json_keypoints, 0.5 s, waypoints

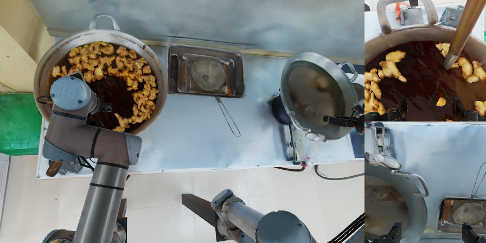R 471 -597 554, 42 0 -91, 0 100 0, 87. L 537 340 418, 20 2 -98, 12 99 5, 67. Camera 303 194 1183, 22 -23 -95, -5 -97 23
{"right": {"points": [419.9, -597.2, 663.0, 470.7, -651.1, 554.4, 470.6, -543.7, 554.2]}, "left": {"points": [512.9, 337.2, 535.0, 542.3, 382.9, 419.5, 532.0, 296.5, 415.5]}}

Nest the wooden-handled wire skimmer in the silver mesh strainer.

{"right": {"points": [419.5, -596.9, 663.5, 470.6, -650.4, 554.9, 470.0, -543.1, 554.8]}, "left": {"points": [390.6, 437.5, 531.2, 422.6, 474.4, 413.3, 404.4, 389.4, 413.8]}}
